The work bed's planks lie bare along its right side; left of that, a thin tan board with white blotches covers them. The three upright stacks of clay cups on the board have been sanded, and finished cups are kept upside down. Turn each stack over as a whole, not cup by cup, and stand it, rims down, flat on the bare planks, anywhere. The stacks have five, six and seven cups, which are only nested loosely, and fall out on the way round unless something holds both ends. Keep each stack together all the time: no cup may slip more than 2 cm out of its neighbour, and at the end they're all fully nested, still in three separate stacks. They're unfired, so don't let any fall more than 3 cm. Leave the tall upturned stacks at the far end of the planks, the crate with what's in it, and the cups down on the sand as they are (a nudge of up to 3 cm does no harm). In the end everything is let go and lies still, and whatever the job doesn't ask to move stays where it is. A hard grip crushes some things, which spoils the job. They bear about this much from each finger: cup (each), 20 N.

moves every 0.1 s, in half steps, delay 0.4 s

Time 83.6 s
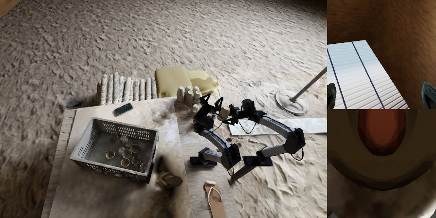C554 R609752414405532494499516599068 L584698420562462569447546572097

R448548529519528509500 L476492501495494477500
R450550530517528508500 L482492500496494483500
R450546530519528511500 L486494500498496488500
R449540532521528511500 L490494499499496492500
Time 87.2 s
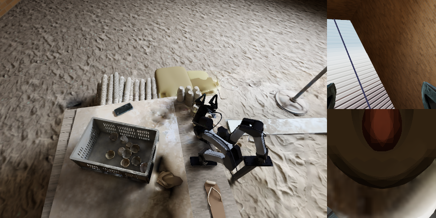C554 R583814411412539525528502596068 L576697421547457577454562563098

hold
hold
hold
R500502498
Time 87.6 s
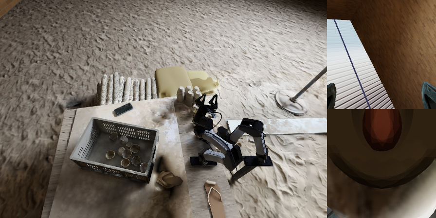C554 R583814412412539527530501595068 L576697421547457577454562563098

R500506498
R500504498500500500522
R500504498500500500522
R502508498498500500513
R509522495495500495500
R513528494495500491500
R513528494493500491500
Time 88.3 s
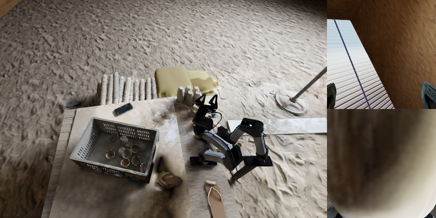C554 R582812412411537527530501595083 L576697421547457577454562563098

R517524490495500491500
R524518489495500493500
R538506485495500493500
R547488484
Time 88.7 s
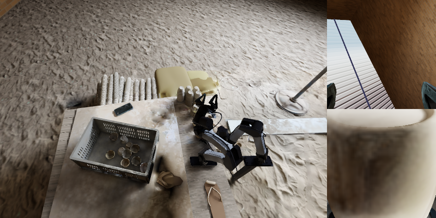C554 R581811413411535528530500595089 L576697421547456577454562563098

R555460481
R561444480
R558430486
R554428485
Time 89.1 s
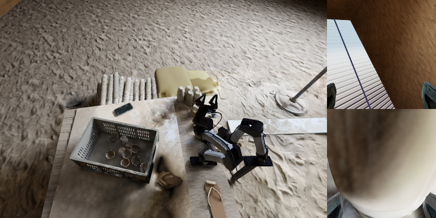C554 R585814411412539527530502595089 L576697421547456577454562563098

R542442488
R532458488499496496500
R521488491497496492500
R517506492495496489500
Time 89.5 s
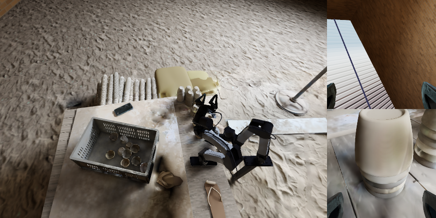C554 R593805408411538528531502595089 L576697421547456577454562563098

R515514494497498492500
R513508496499498494500
R510500499
R510500499
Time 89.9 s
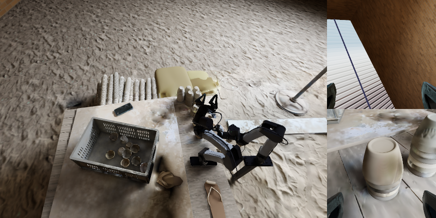C554 R596796407411536527530502595089 L576697421547456577454562563098

R508498499
R504496499
hold
hold
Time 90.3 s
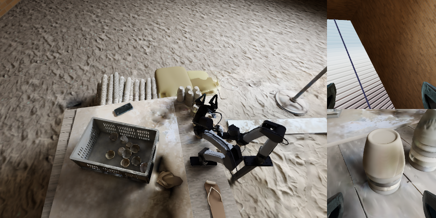C554 R597798406412539526530503595089 L576697421547457577454562563098

hold
hold
hold
hold
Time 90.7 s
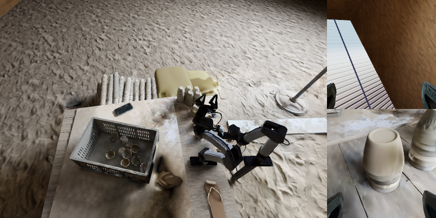C554 R598798406412539526529502596089 L576697421547457577454562563098

hold
hold
hold
hold
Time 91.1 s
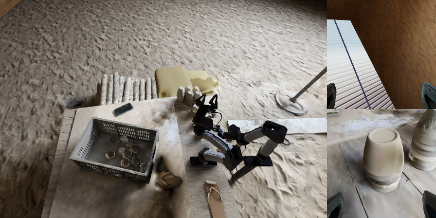C554 R598798406412539526529502596089 L576697421547457577454562563098

hold
hold
hold
hold
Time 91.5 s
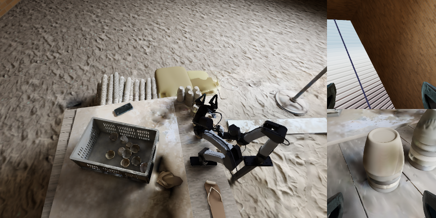C554 R598798406412539526529502596089 L576697421547457577454562563098

done
